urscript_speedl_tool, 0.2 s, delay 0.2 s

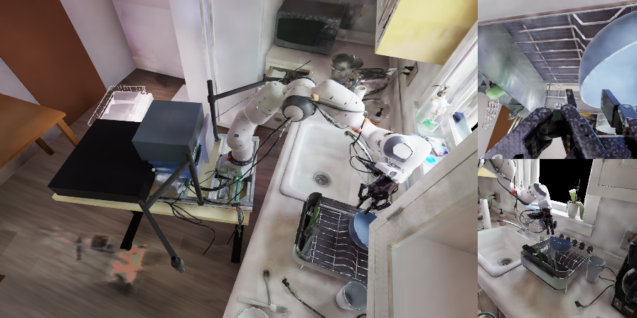R 515 904 441, -52 72 -45, 77 18 -61, 33. Camera 1097, 0 79 62, 100 0 0

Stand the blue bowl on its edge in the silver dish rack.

speedl(in_tool([0.004, 0.000, 0.002, 0.01, 0.01, 0.00]), a=5)
rq_move(160)
